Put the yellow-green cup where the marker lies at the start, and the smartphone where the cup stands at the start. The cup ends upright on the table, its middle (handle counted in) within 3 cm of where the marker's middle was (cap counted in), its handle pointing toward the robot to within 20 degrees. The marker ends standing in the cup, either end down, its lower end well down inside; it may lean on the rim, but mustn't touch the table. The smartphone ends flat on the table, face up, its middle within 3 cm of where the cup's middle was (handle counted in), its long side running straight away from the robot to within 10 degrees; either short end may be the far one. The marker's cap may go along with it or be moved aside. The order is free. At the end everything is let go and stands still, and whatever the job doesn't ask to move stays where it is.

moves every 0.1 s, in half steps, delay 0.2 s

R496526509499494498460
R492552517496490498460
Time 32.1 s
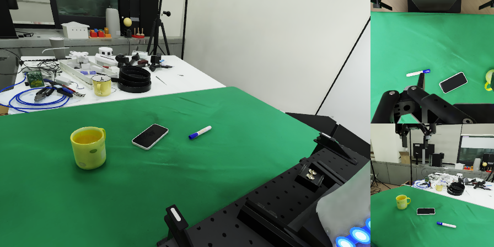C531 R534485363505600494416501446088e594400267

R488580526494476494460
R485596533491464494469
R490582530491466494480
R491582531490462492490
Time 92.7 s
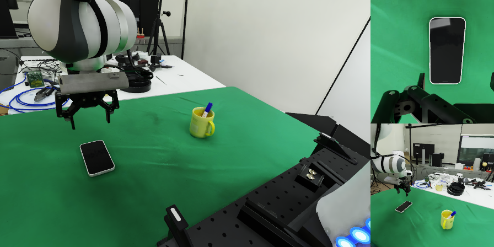C531 R447580367499600500416499446088e521434324

hold
hold
hold
hold
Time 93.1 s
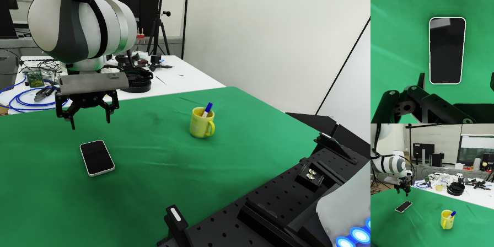C531 R447580367499600500416499446088e521435324

hold
hold
hold
hold
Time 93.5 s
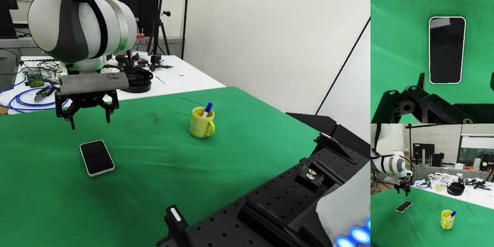C531 R447580367499600500416499446088e521435324

hold
hold
hold
hold
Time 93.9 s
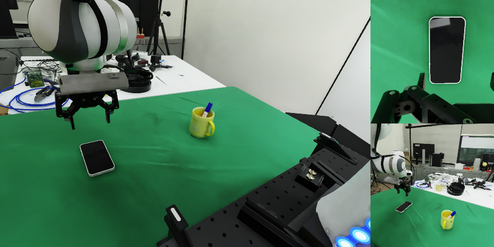C531 R447580367499600500416499446088e521435324

done
